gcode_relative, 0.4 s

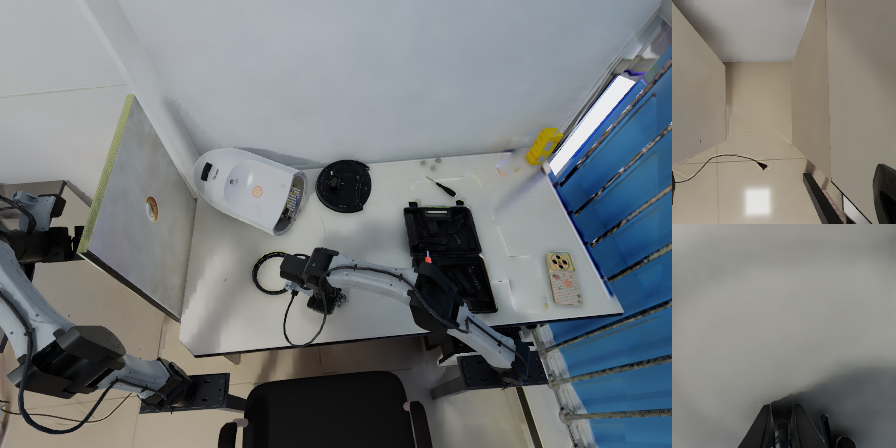R 201 33 13, -1 -3 -100, 92 -40 0, 11. L 273 568 300, 47 -1 -88, 0 -100 1, 98. Camera -102 15 956, 51 -2 -86, -6 -100 -1

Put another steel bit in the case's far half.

T1 G91 G1 X0.5 Y-0.2 Z-0.1 A0.0 B0.2 C0.0 S0.0
